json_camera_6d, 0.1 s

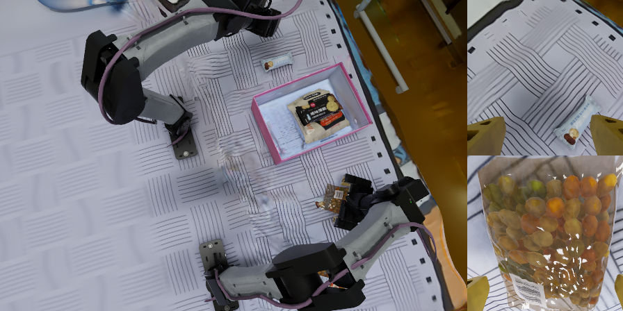R 315 133 755, -10 9 99, -26 96 -11, 94. L 74 -373 690, 40 -43 81, 87 46 -18, 62. Camera 804, 0 -16 -99
{"right": {"position": [0.315, 0.133, 0.755], "rotation": [0.960, 0.272, 0.069, -0.264, 0.958, -0.111], "gripper": 0.094}, "left": {"position": [0.074, -0.373, 0.690], "rotation": [0.301, -0.774, -0.558, 0.868, 0.464, -0.177], "gripper": 0.062}}

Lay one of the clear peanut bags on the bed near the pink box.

{"right": {"position": [0.313, 0.134, 0.778], "rotation": [0.959, 0.263, 0.100, -0.248, 0.958, -0.144], "gripper": 0.094}, "left": {"position": [0.074, -0.373, 0.690], "rotation": [0.302, -0.774, -0.556, 0.867, 0.465, -0.177], "gripper": 0.063}}
